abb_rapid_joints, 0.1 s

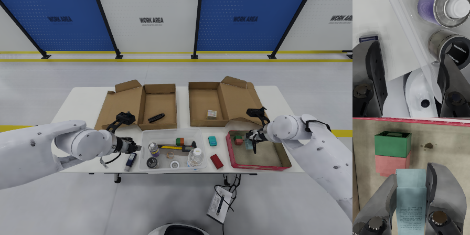R joints -49 -49 55 -77 -33 14 70, 523 -321 72, 33 14 -93, 4 -99 -13, 23. L joints -17 -35 37 -105 -22 17 -29, 447 209 141, 34 -30 -89, -35 -92 18, 45. Camera 214 24 682, 58 2 -82, 1 -100 -1
T_ROB_R: MoveAbsJ [-48.5,-48.9,55.4,-76.8,-33.3,13.9,69.5], vmax, fine, tool0;
T_ROB_R: g_MoveTo 22.5;
T_ROB_L: MoveAbsJ [-17.3,-34.6,37.5,-105.0,-21.7,16.7,-29.5], vmax, fine, tool0;
T_ROB_L: g_MoveTo 45.0;

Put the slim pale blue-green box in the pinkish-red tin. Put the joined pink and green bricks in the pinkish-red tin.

T_ROB_R: MoveAbsJ [-46.7,-49.7,52.5,-72.3,-36.3,11.2,69.3], vmax, fine, tool0;
T_ROB_R: g_MoveTo 18.5;
T_ROB_L: MoveAbsJ [-17.5,-34.0,39.5,-105.2,-20.2,19.2,-30.6], vmax, fine, tool0;
T_ROB_L: g_MoveTo 46.0;
